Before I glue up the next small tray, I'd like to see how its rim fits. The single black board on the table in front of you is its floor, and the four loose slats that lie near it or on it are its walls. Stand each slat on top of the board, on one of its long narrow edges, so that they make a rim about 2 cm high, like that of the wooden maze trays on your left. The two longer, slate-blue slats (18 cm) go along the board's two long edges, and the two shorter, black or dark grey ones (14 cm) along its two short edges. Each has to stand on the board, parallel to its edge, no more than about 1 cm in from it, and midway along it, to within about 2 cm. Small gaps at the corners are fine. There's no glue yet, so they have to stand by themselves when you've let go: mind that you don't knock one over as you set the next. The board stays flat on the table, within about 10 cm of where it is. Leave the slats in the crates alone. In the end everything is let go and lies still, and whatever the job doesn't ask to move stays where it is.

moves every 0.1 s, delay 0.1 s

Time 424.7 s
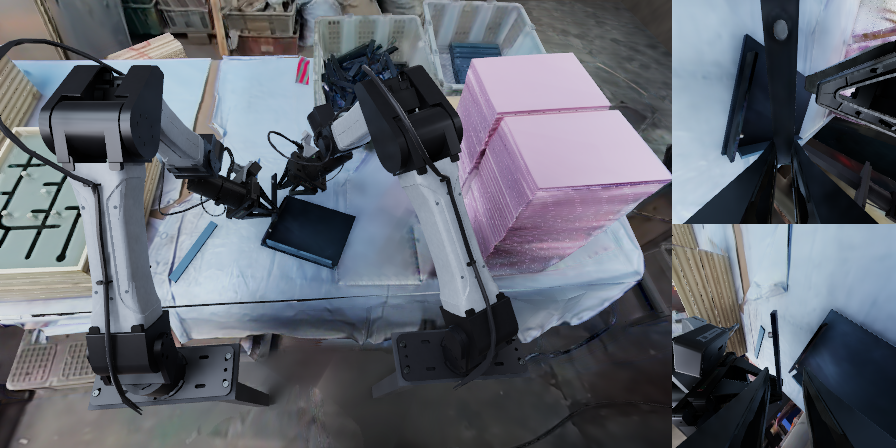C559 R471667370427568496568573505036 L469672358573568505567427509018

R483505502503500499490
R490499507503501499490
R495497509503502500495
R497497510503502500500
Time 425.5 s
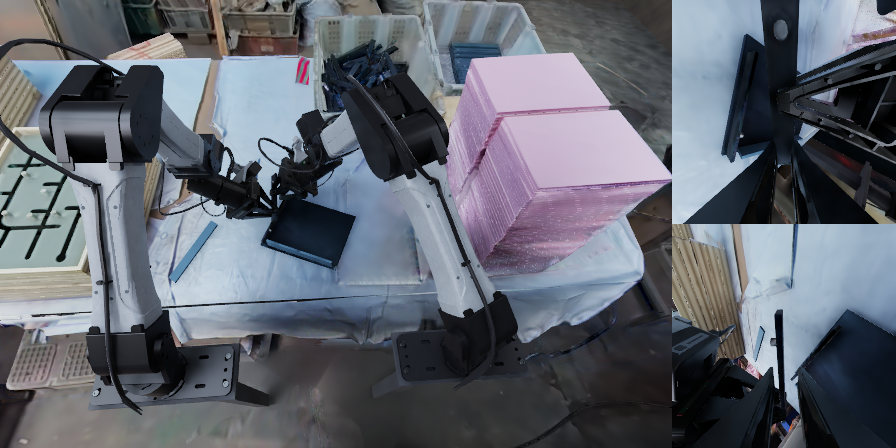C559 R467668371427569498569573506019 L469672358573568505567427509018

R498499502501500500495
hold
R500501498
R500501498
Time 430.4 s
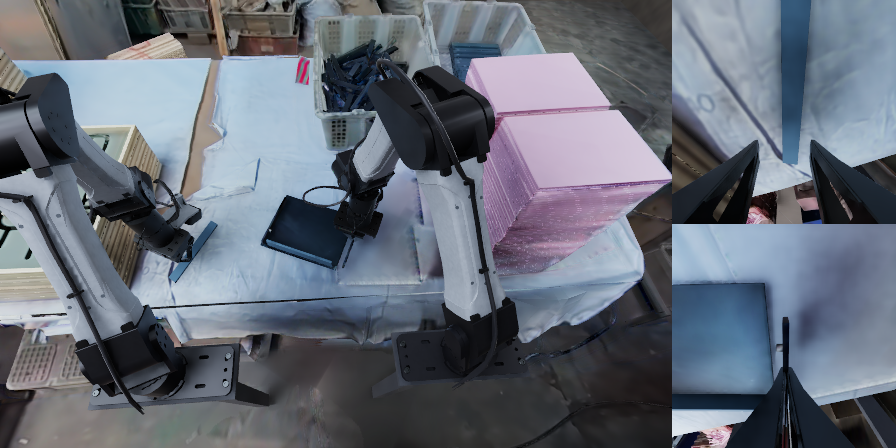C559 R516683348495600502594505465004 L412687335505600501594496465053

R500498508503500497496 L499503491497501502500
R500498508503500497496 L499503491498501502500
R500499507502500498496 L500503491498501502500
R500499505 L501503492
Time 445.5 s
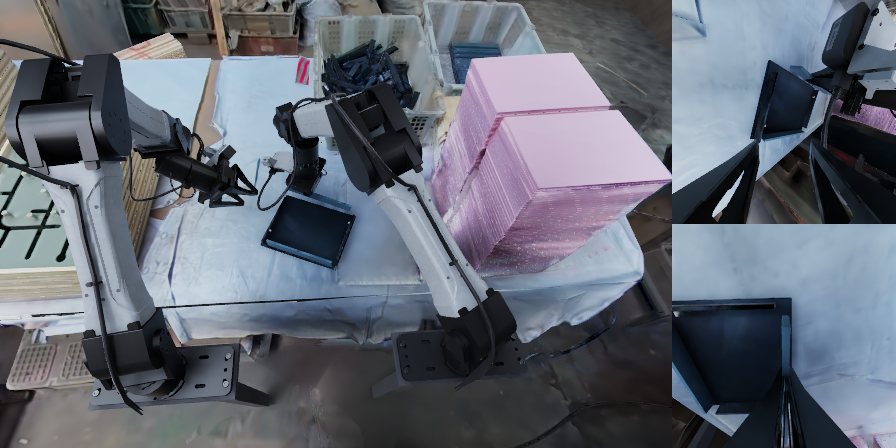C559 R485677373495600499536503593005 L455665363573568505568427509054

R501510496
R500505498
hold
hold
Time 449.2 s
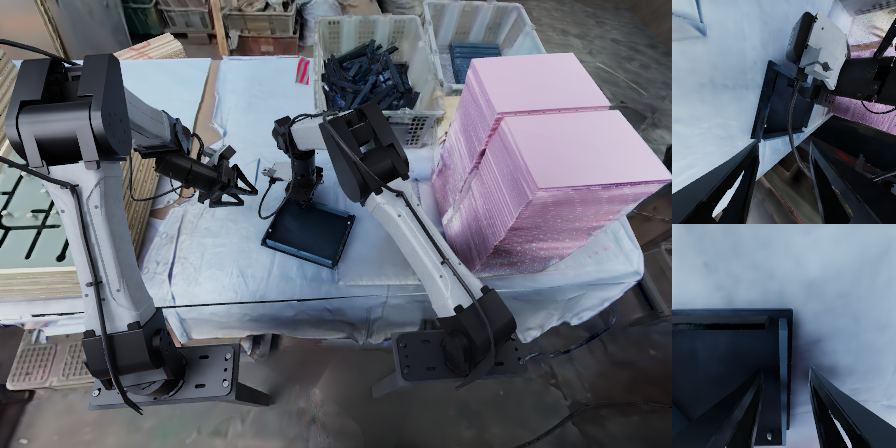C559 R483687375496600500534501594049 L455665363573568505568427509054

R503500497
R502499498
R501497500
R500494502
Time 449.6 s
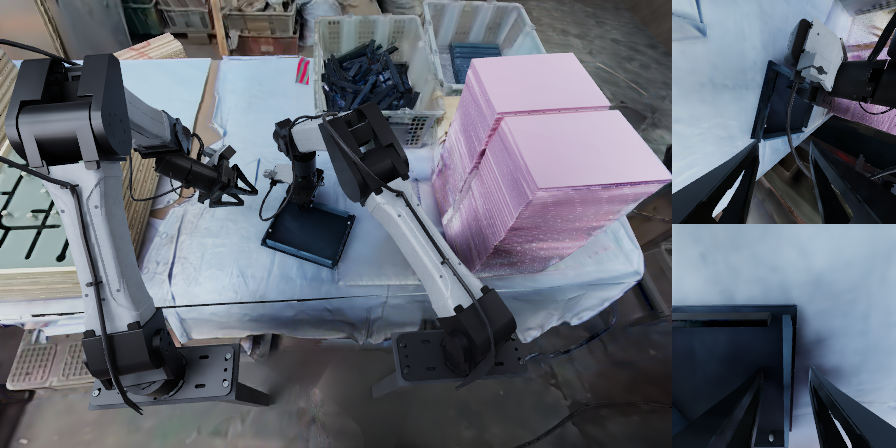C559 R484688374497600498535503594049 L455665363573568505568427509054

R499487503
R499479504
R499464504
R497449506
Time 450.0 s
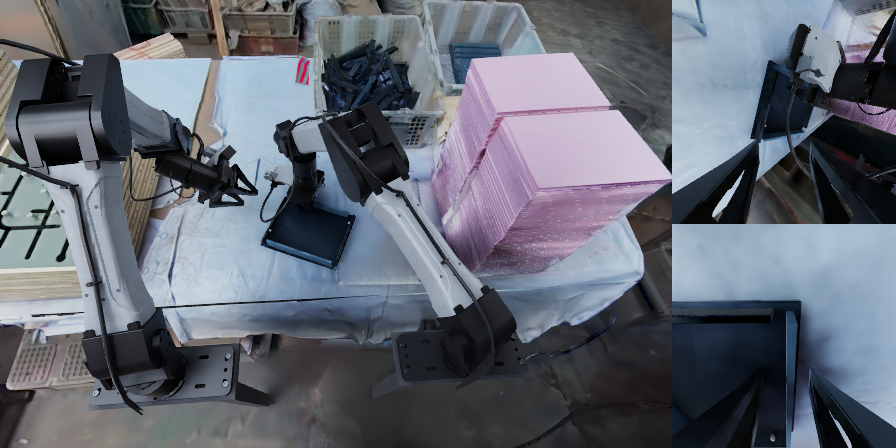C559 R484687372498600497535504594049 L455665363573568505568427509054

R496436508503500502500
R495431509503500502500
R496444507503500502500
R496457507503500502500
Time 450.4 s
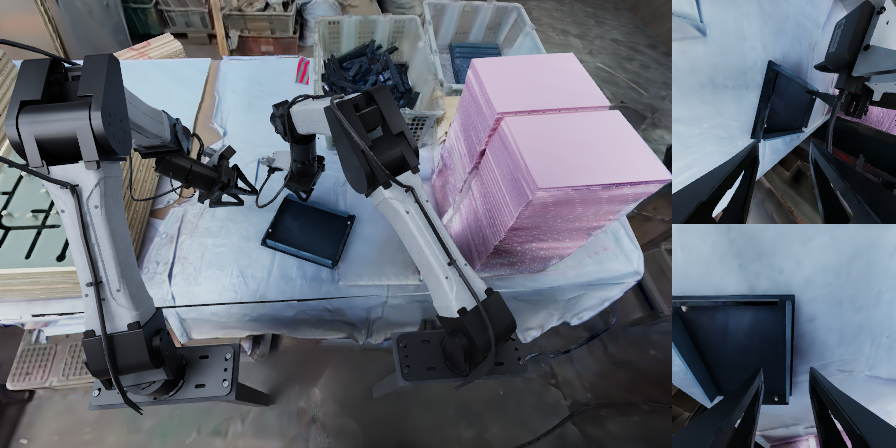C559 R484670373498600497535503594049 L455665363573568505568427509054

R496471507503500502500
R497478507503500501500
R496480508503500502500
R495480508503500502500
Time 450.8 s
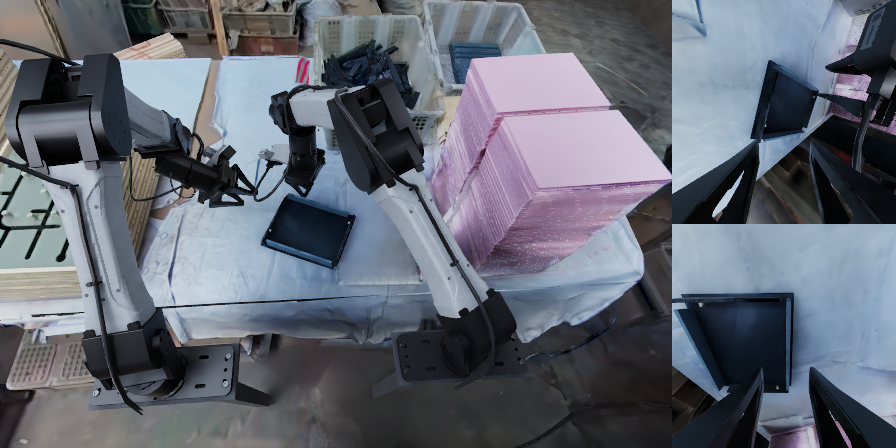C559 R485668372498600496535504594049 L455665363573568505568427509054

R495481509504500502500
R495480510504500502500
R495482509504500503500
R496486507503500502500
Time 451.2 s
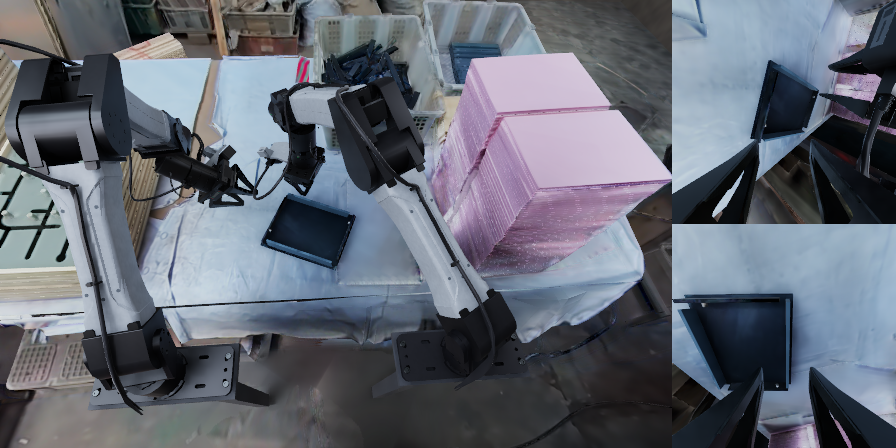C559 R484665373497600498535503594049 L455665363573568505568427509054

R498493504
hold
R501504498
R501504498
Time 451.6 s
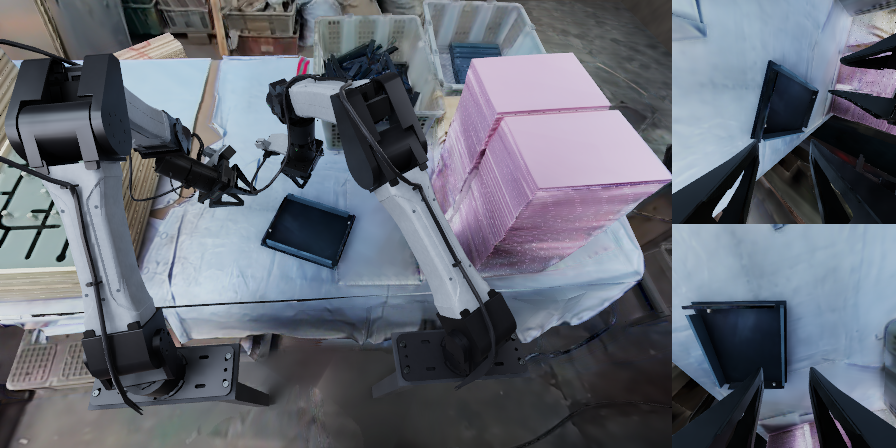C559 R483663375496600500535501594049 L455665363573568505568427509054

R501504498
R501504498
R501504498
R501504498
R501504498
R501504498
R501504498
R501503498
R501503498
R501503499
R501503499
R501503499
R501503499
R501503499
R501503499
R501503499
R501503499
R501503499
R501503499
R501503499
R501503499
R501502499
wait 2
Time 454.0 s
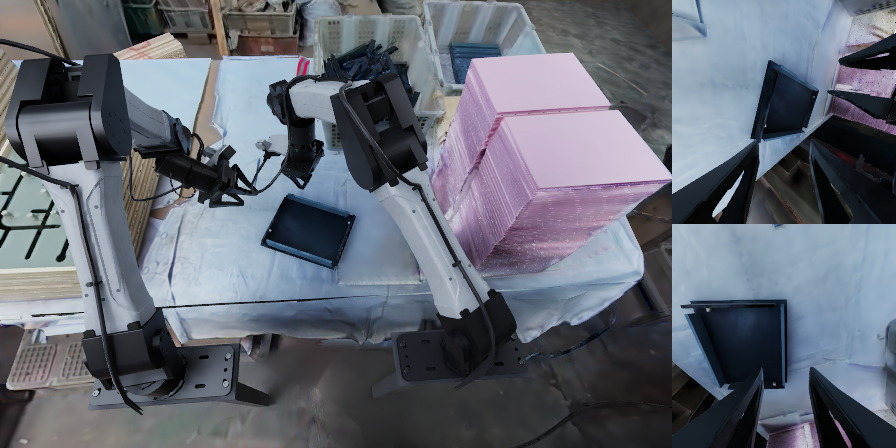C559 R483663375496600500535502594049 L455665363573568505568427509054

done
